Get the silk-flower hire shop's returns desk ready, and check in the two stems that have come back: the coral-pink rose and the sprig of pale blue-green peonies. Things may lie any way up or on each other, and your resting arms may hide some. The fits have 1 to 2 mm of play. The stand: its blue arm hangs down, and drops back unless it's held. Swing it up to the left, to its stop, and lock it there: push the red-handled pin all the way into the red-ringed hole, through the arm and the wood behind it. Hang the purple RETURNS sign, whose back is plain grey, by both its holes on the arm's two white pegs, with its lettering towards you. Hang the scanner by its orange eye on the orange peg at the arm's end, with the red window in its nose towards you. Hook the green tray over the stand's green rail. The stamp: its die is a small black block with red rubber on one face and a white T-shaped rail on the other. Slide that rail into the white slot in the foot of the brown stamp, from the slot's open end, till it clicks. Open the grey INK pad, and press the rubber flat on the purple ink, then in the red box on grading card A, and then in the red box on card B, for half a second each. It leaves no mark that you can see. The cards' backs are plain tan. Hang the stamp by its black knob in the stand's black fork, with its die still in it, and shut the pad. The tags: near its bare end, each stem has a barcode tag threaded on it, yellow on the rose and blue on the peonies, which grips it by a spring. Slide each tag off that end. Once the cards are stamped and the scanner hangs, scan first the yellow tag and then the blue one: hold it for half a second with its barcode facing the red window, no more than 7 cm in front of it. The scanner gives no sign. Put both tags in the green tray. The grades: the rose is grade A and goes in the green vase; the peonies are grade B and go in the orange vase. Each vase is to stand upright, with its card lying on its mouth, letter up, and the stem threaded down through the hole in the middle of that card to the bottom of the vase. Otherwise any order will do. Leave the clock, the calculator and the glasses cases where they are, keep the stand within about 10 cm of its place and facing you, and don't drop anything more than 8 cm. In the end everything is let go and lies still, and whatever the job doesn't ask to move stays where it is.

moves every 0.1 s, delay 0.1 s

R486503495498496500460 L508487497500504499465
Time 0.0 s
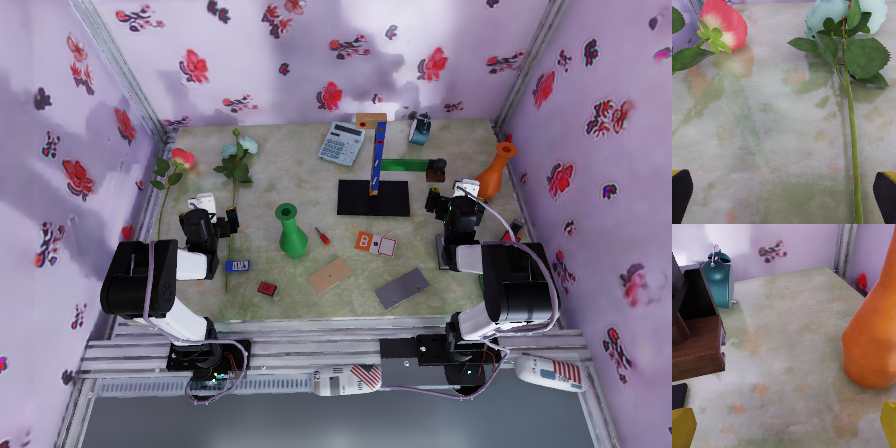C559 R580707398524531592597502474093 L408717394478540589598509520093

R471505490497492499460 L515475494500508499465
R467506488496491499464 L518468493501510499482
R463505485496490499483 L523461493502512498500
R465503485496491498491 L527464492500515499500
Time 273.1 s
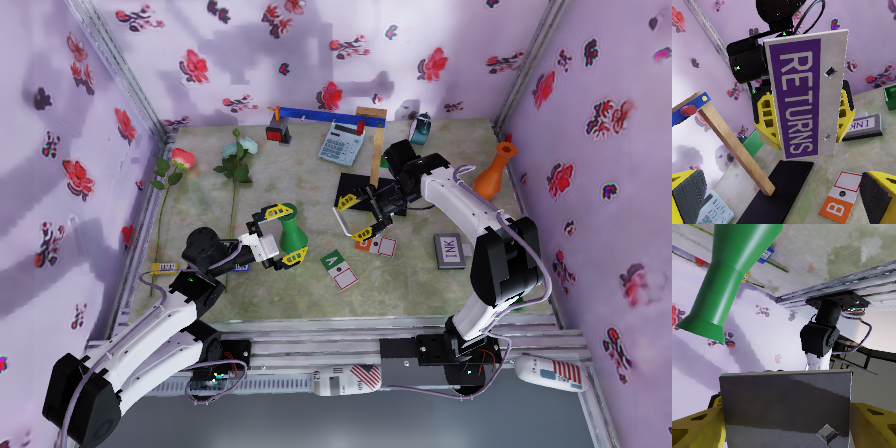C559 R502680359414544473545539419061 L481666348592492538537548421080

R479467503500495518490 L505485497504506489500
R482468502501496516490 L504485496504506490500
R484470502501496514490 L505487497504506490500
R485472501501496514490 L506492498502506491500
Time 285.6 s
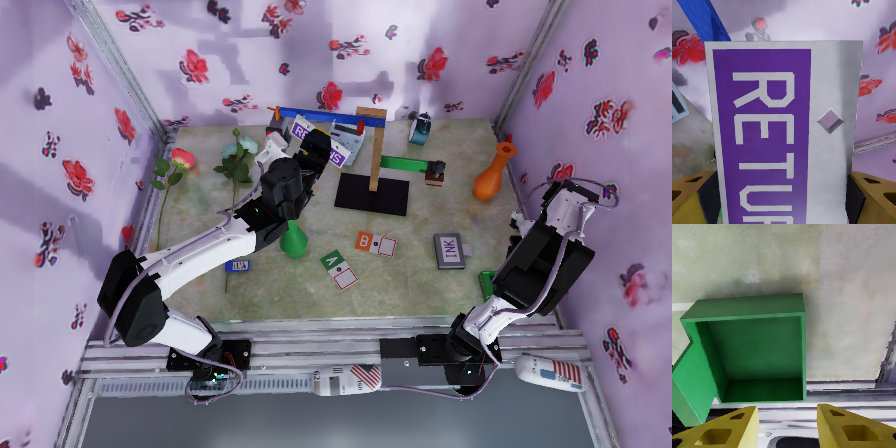C559 R613714341499598480600501502028 L487649396524506597534406498061

R509514488494497497500 L489522509487479483490
R506511489494498497500 L489523509488480484490
R504511488493499498500 L489523509490480485490
R503510488493499498500 L492528515491483488490
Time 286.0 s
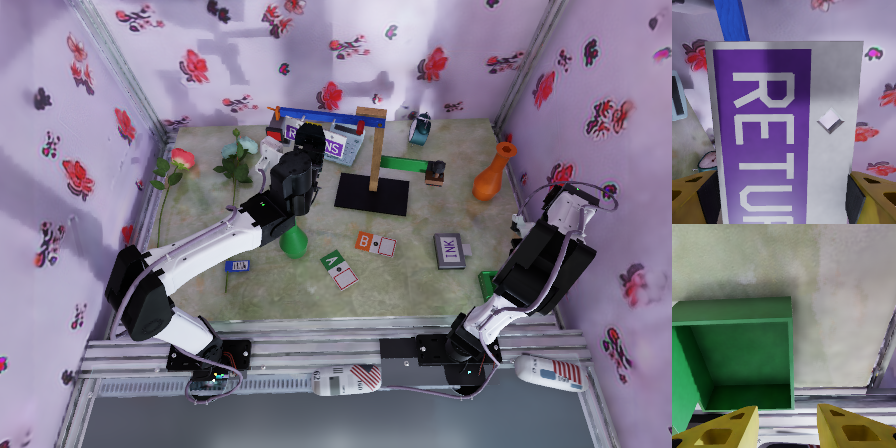C559 R614715341501598481600500504028 L484649398508510599513401509061

R503510487493499498500 L496531520493486492490
R502508489494499499500 L501536525493491497490
R503505493496500499500 L502536527494494500490
R502502497 L501532526496495501490
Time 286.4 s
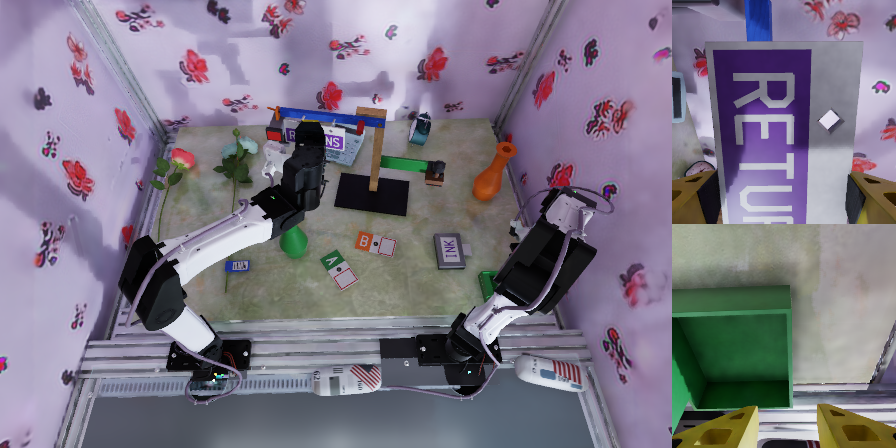C559 R615717338502597476600499505028 L484654403500514599504401514061

L501524519497497501490
L504519516
L505514516
L506514517
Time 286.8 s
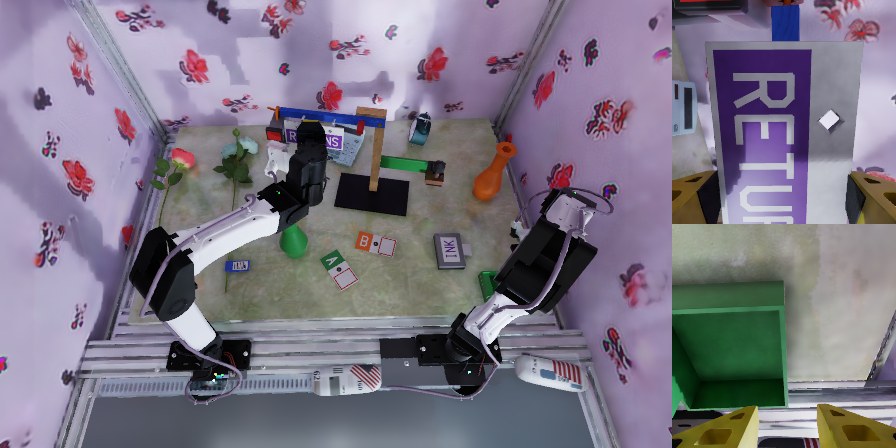C559 R615717338503597475600498505028 L483658407497515599504401516061

L507517516
L507518515
L507516512
L506515513
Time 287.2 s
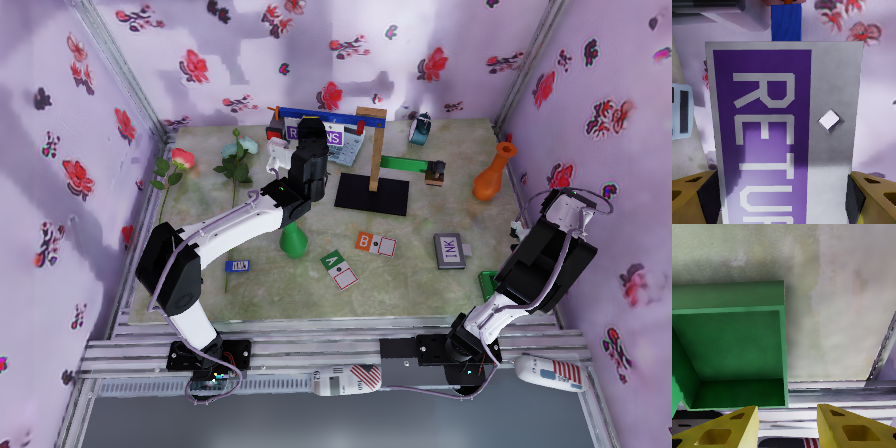C559 R615717338503597475600499505028 L484659410496515599504401516061

L506515513
L506515512
L506516510
L506515508
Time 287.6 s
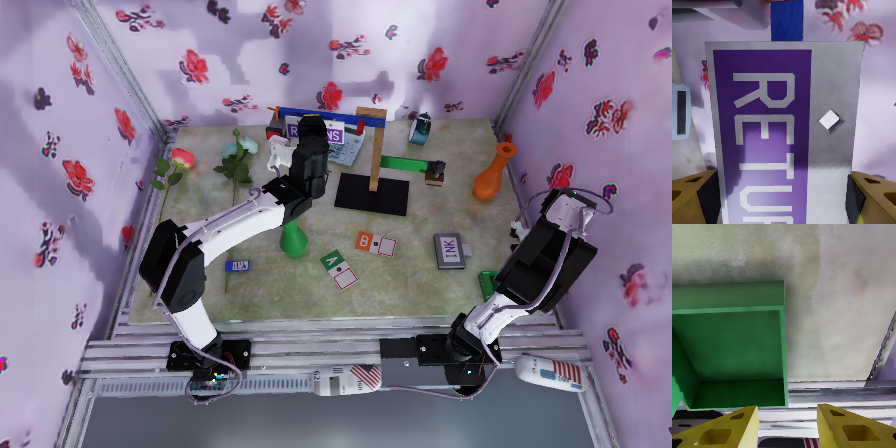C559 R615717338503597475600499505028 L484659412496515599504401515061

L505514507
L505514507
L505514507
L504513506
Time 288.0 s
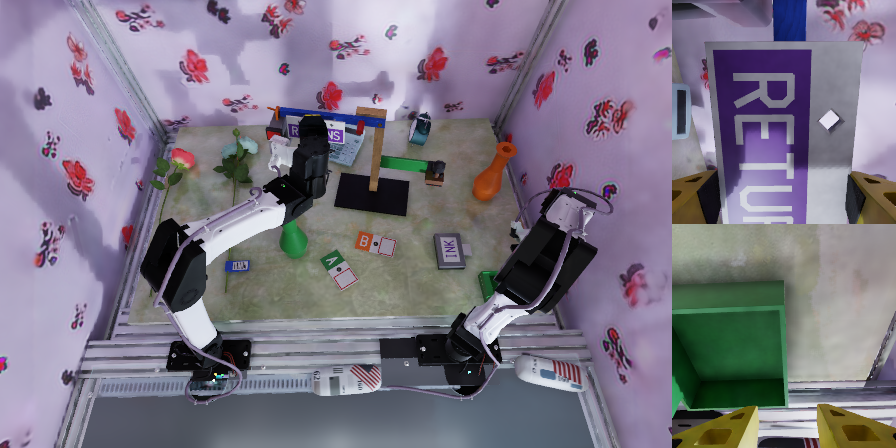C559 R615717338503597475600499505028 L485661413496516599504401516061

L503508503
hold
hold
hold
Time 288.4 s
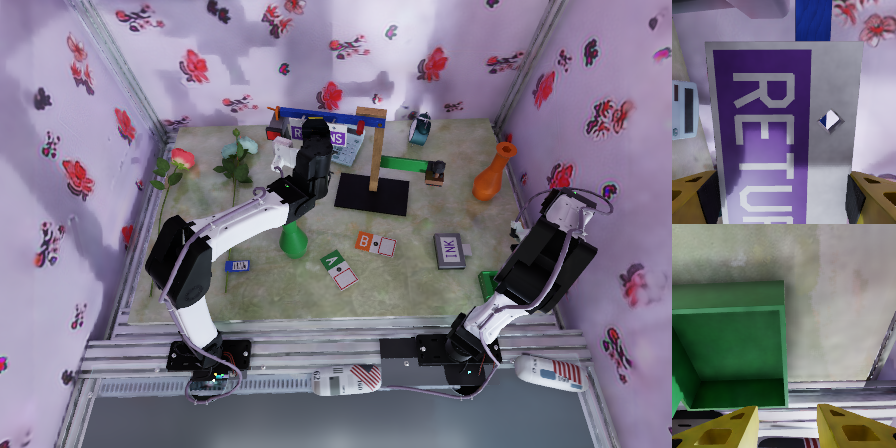C559 R615717338503597475600499505028 L485663414497517599505402517061

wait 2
L499500501
L498500503
L498501505
L498501506
L499501505
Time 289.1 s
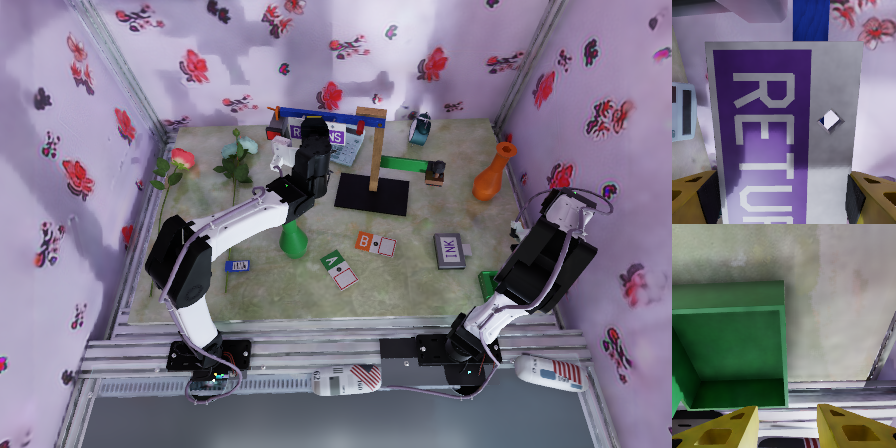C559 R615717338503597475600499505028 L484662415496516599504401516061

L500502503
L501502501
L501502501
hold
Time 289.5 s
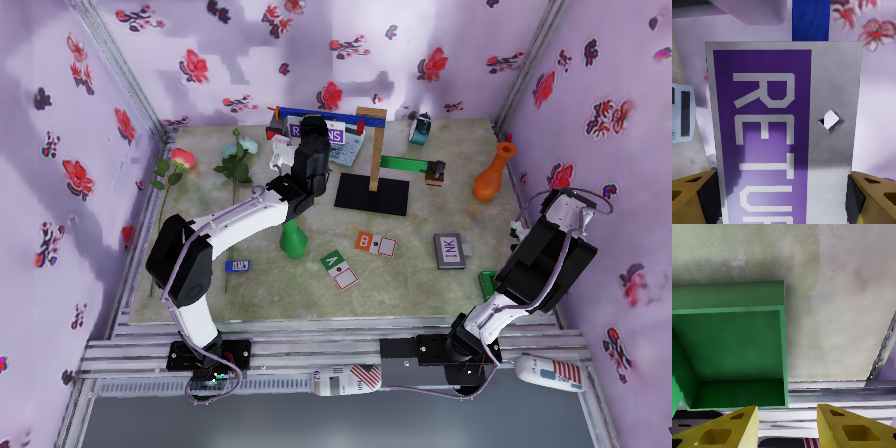C559 R615717338503597475600499505028 L484663415497516599504401516061

L501502501
hold
hold
hold
hold
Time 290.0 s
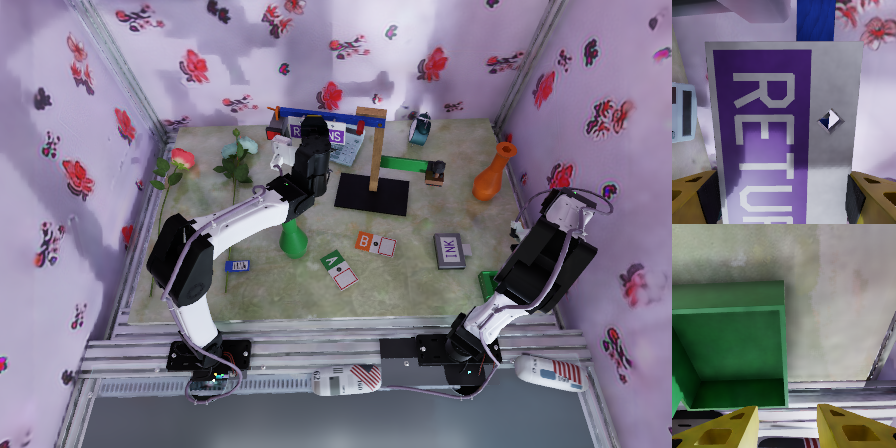C559 R615717338503597475600499505028 L485663415497516599504401517061

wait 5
L500500501
L500501502
L500501502
L501501502
L501501502
L501500503
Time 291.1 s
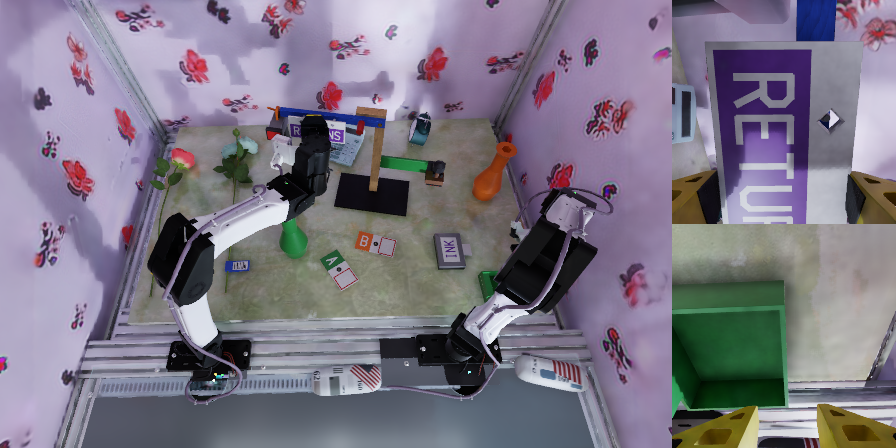C559 R615717338503597475600499505028 L485663416497517599504401517061

L501501503
L501501503
L501501503
L501501503
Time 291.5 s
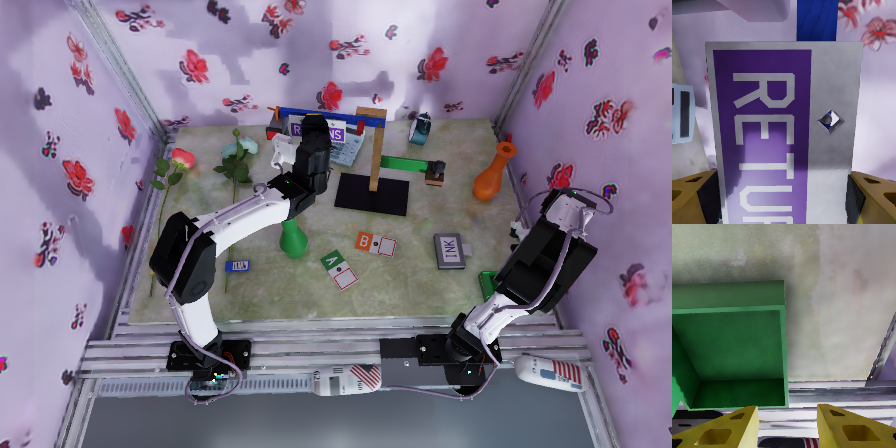C559 R615717338503597475600499505028 L485663417496517599504401517061

L501501503
L501501502
hold
hold
